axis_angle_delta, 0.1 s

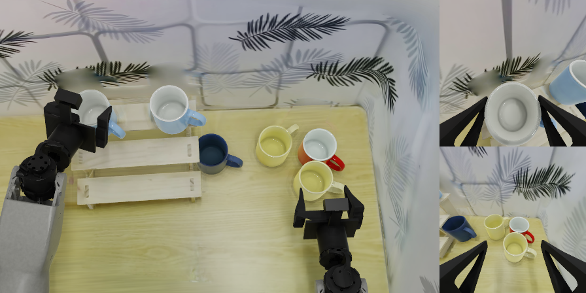R 436 -258 206, 92 -2 -40, -1 -100 3, 89. L 631 218 261, 81 -31 -50, -35 -94 1, 81. Camera 252 -27 1292, 26 -2 -96, -5 -100 0

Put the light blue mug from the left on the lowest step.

right gripper: 8.9
left position: -1.5 0.0 1.5; rotation: 0.06 0.11 0.99 2.4; gripper: 6.5
